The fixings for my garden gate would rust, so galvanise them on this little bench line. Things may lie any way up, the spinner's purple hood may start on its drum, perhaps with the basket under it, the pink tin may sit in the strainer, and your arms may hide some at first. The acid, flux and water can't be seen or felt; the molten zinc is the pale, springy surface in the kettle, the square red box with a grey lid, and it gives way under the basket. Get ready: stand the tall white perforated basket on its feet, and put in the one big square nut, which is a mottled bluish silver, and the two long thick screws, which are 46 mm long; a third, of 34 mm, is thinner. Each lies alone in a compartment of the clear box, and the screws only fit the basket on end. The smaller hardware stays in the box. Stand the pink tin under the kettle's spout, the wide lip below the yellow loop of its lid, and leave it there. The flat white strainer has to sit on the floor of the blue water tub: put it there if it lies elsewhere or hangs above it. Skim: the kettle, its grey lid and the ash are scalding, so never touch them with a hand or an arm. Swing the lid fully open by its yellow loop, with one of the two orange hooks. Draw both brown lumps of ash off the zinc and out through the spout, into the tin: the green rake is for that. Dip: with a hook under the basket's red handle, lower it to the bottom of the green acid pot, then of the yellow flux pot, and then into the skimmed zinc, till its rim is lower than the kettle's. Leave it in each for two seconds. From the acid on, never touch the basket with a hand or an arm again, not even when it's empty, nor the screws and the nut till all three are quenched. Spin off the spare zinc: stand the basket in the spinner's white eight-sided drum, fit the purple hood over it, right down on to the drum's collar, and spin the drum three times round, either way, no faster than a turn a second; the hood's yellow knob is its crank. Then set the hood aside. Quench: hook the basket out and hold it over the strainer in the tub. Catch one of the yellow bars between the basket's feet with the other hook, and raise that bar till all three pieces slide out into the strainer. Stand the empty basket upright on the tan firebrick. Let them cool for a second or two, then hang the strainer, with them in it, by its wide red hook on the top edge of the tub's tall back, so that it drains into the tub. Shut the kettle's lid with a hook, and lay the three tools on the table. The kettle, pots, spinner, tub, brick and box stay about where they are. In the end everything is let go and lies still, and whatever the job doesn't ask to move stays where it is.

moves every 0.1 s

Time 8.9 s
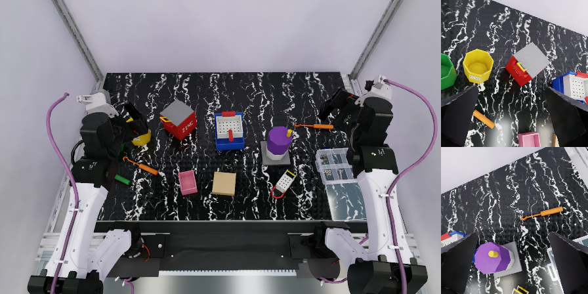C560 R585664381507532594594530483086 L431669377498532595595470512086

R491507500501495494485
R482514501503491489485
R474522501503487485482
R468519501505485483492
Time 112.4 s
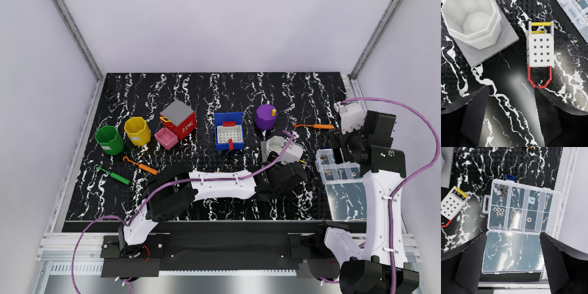C560 R595685359506572569593471523062 L552718356540560569586500450058

R510467518515514510500 L536509494501496501500
R511468518514514509500 L535506496502496500500
R510469518514511507500 L526505499502496500500
R511467518514513508500 L512505501502497501500
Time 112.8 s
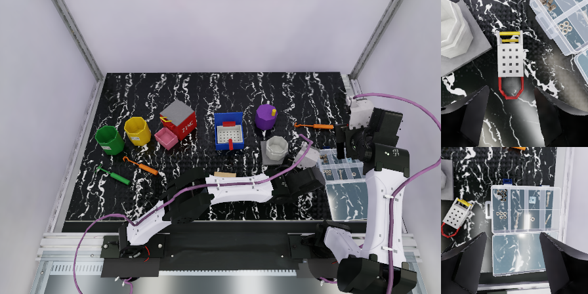C560 R597682360509570571598480508062 L565720353541559569587498450058

R513465518515517510500 L500505503501497502500
R515462518516520512500 L496504505502497502500
R516462517516520512500 L497503505502497502500
R515466516515517510500 L498503504502497502500
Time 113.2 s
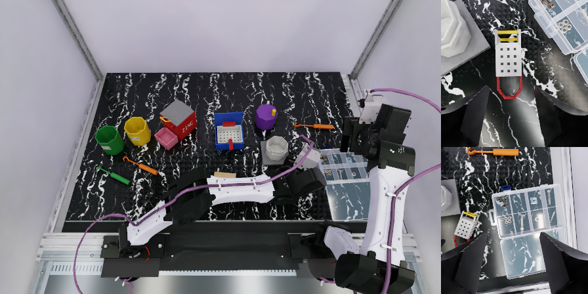C560 R599677362513567573599491490062 L565720353541560569587499450058

R515468515514513506500 L498503504502497501500
R514471514512510503500 L498502504502497501500
R514470514512509501500 L499502504502497501500
R515469514512509500500 L499502503
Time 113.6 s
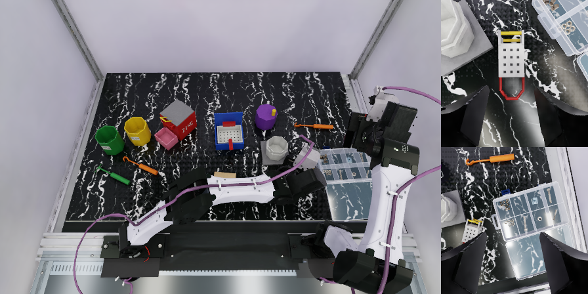C560 R601675362515566574598498481062 L565720354539559571587500452058

R515470513511508500500 L500502502
R514472512511507499500
R511474511510504498500
R509477510509503497500
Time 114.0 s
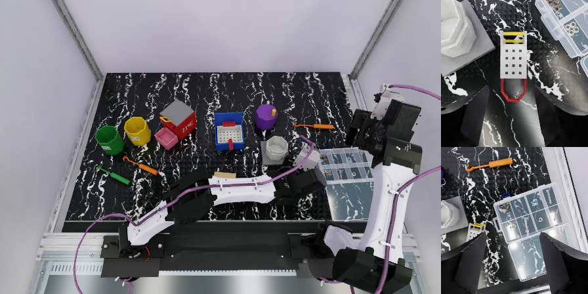C560 R602674363517565574597501477062 L564721354538559571588501453058

R509477510509503496500
R509477510509502496500
R509477510509502496500
R509477510509502496500
R509479510509502496500
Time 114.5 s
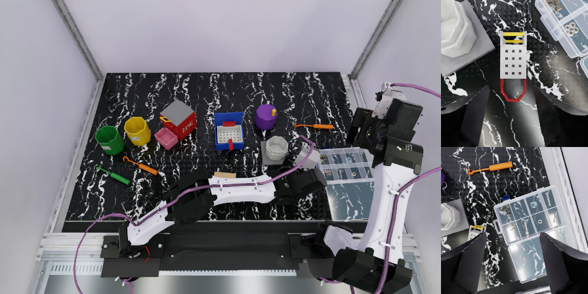C560 R602671364518563576597501477062 L564721354538559571588501453058

R508484508507502497500
R505491505504501498500
R503496502
hold
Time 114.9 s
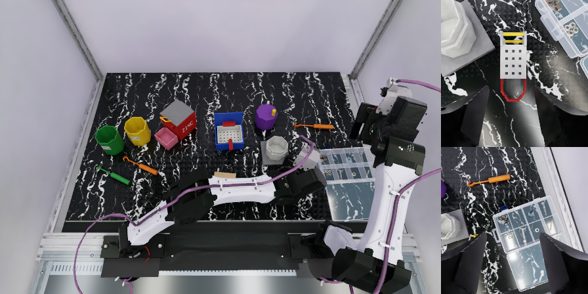C560 R604668365520558579597500475062 L564721354538559571588501453058

hold
R500502499
R499502499
R499502499
R499502499
R499502500
R499502500
R499502500
R499502499
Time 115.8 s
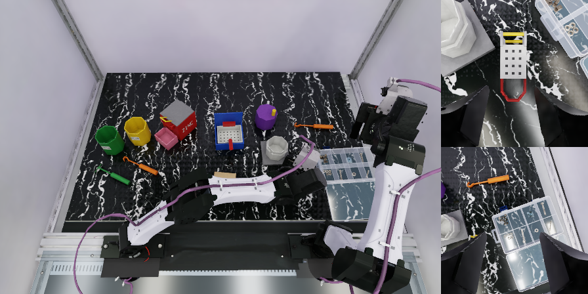C560 R604668366521558579597500475062 L564721354538559571588501453058

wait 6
L504510507499500499500
L507519513
L508522515
L508526514
L505523515
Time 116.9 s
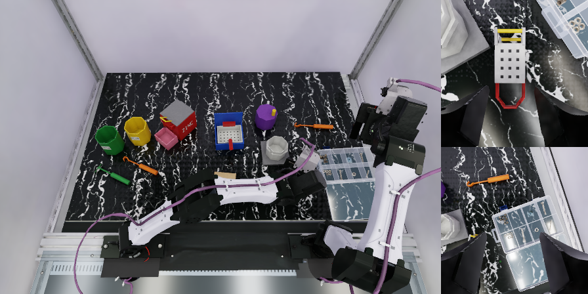C560 R604668365521558579597500475062 L566727355537560571588501452058

L506516514
L506510512
L506508510
L505508510
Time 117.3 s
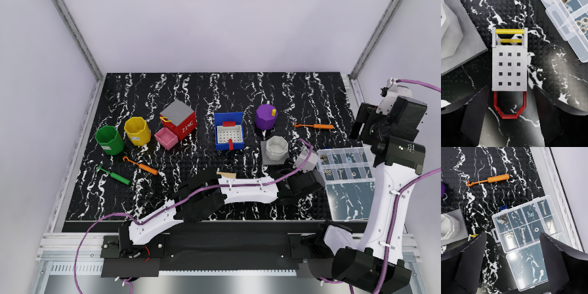C560 R604668365520558579597500475062 L567732357537560570588500453058

L505508510500501499500
L504509511
L503506510
L501504506
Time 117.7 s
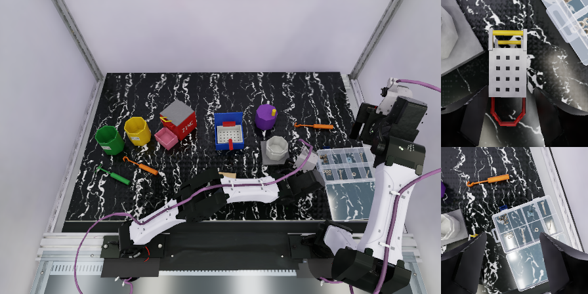C560 R604668365521558579597500475062 L568734358538561570588500453058

L501502502501500500500
L501501501501500500460
L501501502501500500460
L500501503501500500460
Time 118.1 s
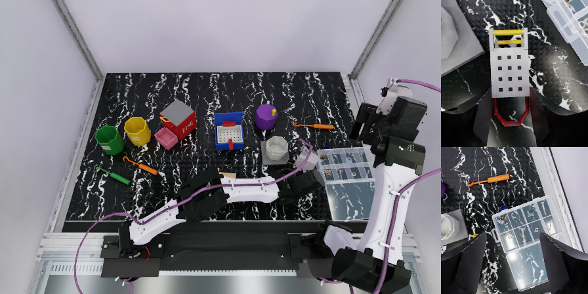C560 R604668365521558579597500475062 L568734358538561570588500453042

L500501504501500500460
L500501504501500500460
L500501504501500500460
L500501503
L500501502
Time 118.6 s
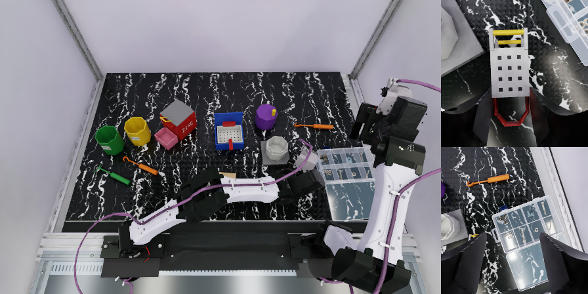C560 R604668365521558579597500475062 L568734358538560570588500453042

hold
hold
hold
hold
